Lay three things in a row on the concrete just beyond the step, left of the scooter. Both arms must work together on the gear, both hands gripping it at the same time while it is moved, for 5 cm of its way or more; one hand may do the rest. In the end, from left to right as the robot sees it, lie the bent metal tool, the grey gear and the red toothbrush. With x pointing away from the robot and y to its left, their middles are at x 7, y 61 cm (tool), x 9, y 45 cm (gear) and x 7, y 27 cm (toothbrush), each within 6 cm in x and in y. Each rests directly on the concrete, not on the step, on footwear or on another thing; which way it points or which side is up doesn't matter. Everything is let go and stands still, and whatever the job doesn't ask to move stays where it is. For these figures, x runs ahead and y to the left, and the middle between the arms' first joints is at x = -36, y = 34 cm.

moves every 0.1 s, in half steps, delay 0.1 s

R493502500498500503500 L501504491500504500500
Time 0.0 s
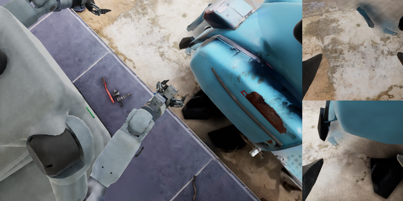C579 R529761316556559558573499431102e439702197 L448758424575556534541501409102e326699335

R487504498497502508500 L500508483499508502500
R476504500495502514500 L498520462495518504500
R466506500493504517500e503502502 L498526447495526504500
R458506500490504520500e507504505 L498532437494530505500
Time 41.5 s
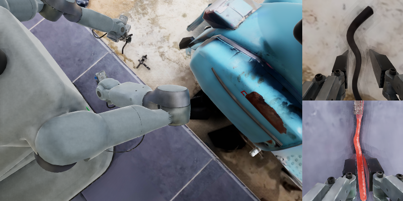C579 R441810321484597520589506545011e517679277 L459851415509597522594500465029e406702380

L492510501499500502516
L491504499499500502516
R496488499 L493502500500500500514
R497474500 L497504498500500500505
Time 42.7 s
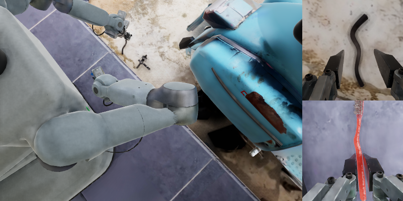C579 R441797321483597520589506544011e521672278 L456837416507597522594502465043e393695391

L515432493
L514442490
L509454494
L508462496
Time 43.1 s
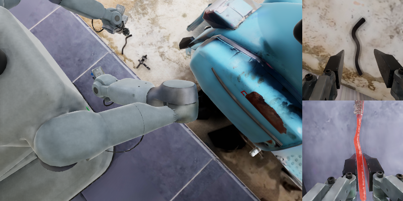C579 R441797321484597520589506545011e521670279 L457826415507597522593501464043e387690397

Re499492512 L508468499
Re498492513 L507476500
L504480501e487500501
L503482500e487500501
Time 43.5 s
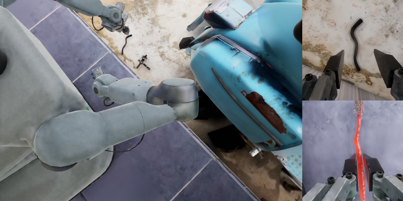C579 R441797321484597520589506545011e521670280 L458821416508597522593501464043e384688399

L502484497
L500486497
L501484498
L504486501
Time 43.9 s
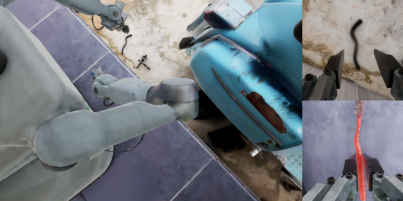C579 R441797321484597520589506545011e521670280 L458819415508597522593501464043e382687400

L504492501
L503496502
L500496503
hold
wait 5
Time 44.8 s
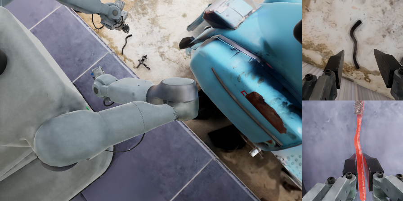C579 R441797321484597520589506545011e522669280 L458818415508597522594500465043e382687400

R509500504500504500490
R518502506498506499490
R540504513498514499490
R556506518498520499490
R571508524498524499490
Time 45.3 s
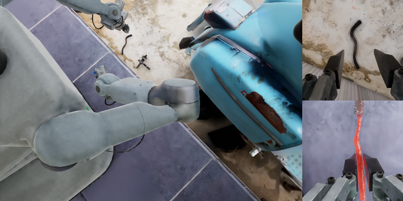C579 R446797322485597520593506537011e523668278 L458818415508597522594500465043e382687400

R575508526497526498490
R579508527497528498490
R579508527500528497490
R580508525500528497490
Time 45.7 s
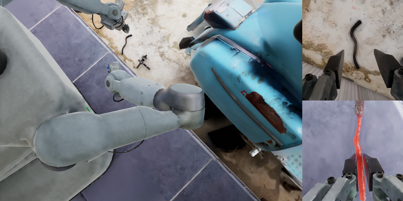C579 R460798327490597520598506519011e525667273 L458818415508597522594500465043e382687400

R579508524498528499490
R579508527498528499490
R581508528500528497490
R579508527501528498490
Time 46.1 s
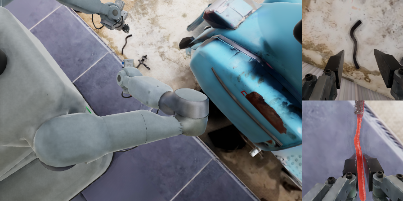C579 R474800331494598520600506500011e527666269 L458818415508597522594500465043e382687400

R580508525501528498490
R580510523500528497490
R577510523501526498490
R578510521501526498490
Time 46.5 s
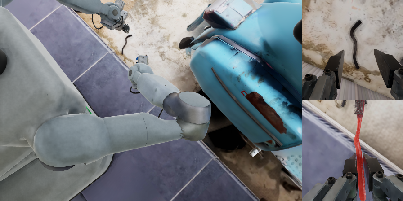C579 R490801337499598522598505479011e528666266 L458818415508597522594500465043e382687400

R579510520501528498490
R577508523501528498490
R578508521501528498490
R570518518501524498490
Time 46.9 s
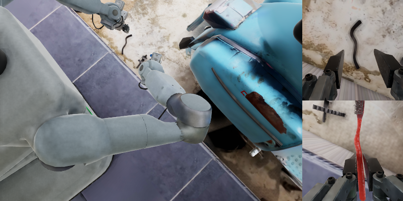C579 R502803341503597522593505464011e527667265 L458818415508597522594500465043e382687400

R563528515501522498490
R539546508500514500490
R524558505500508500490
R511572498
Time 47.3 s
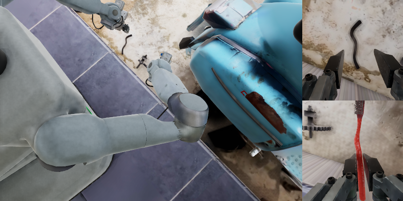C579 R510810344505597522589506454011e524672267 L458818415508597522594500465043e382687400

R508576496
R505580493e460558511
R507580493e457560509
R506580492
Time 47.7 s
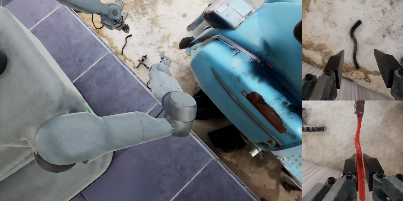C579 R511825344506597523589506454011e517682271 L458818415508597522594500465043e382687400

R506578492
R509574491
R510566490
R511550491e455540507
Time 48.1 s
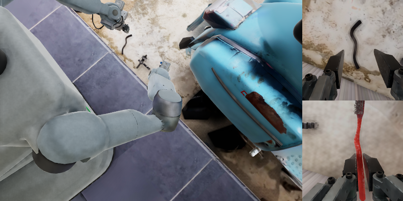C579 R510839344505597523589506454011e508691275 L458818415508597522594500465043e382687400

R510540493e460536504
R506534492
R502530494
R505524493
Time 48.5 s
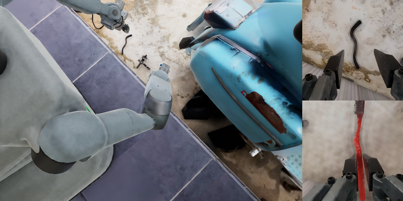C579 R511845344506597523588506454011e501697277 L458818415508597522594500465043e382687400

R506522492
R506520492
R506518492
R504514491
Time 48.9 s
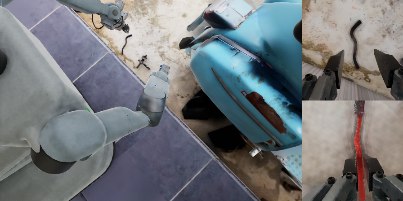C579 R511848344506597523588506454011e496699279 L458818415508597522594500465043e382687400

R503512492
R502512494
R502508494
R503506492
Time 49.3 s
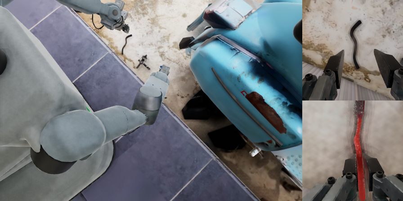C579 R511850344506597522588506454011e493700281 L458818415508597522594500465043e382687400

R505504493
R503502495
R501502496
R501502496
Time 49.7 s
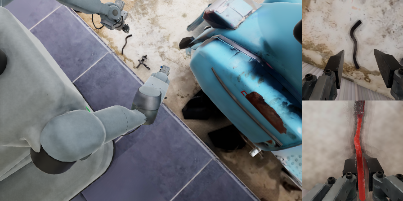C579 R511850344506597522588505454011e493701281 L458818415508597522594500465043e382687400

R501502496
R501502496
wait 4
R500500500500500500517
R500500500500500500517
R500500500500500500514
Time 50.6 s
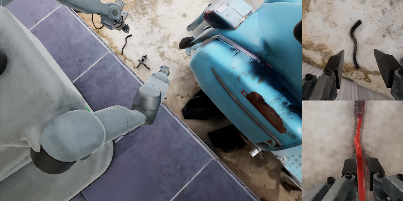C579 R511850343506597522588505454022e493701281 L458818415508597522594500465043e382687400

R500500500500500500505
R500490500
R500480500
R499452504
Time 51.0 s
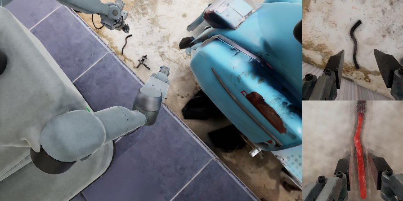C579 R512849342507597521588504454026e497699278 L458818415508597522594500465043e382687400

R494428508
R491402513e584450434
R487390515e573450432
R485386521505500503500
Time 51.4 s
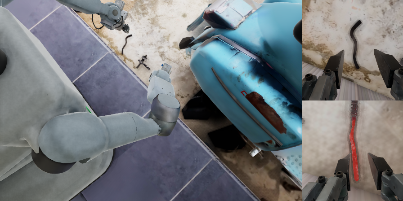C579 R513833341507598520588503453026e510690269 L458818415508597522594500465043e382687400

R486388520
R487416515
R490442510
R491470506
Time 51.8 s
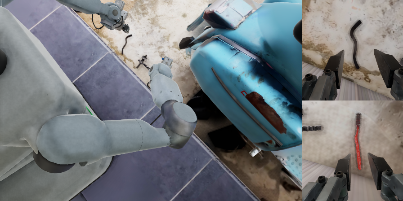C579 R512817342507597522588504453026e519683261 L458818415508597522594500465043e382687400

R497486505
R499496504
R500498503
R500498503
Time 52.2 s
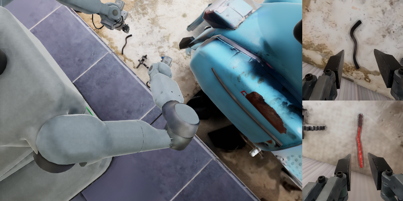C579 R511816343506597522589505454026e520682260 L458818415508597522594500465043e382687400

R500498503
hold
hold
hold
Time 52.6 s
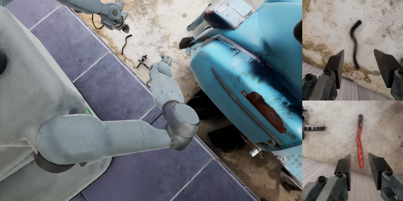C579 R511816343506597522588505454026e520682260 L458818415508597522594500465043e382687400

hold
hold
hold
hold
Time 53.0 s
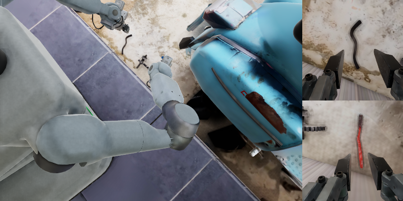C579 R511816343506597522588505454026e520682260 L458818415508597522594500465043e382687400

hold
hold
hold
hold
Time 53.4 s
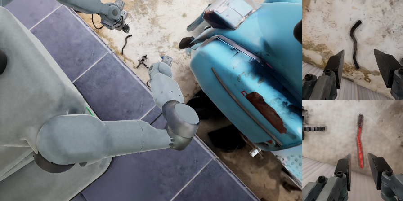C579 R511816343506597522588505454026e520682260 L458818415508597522594500465043e382687400

done
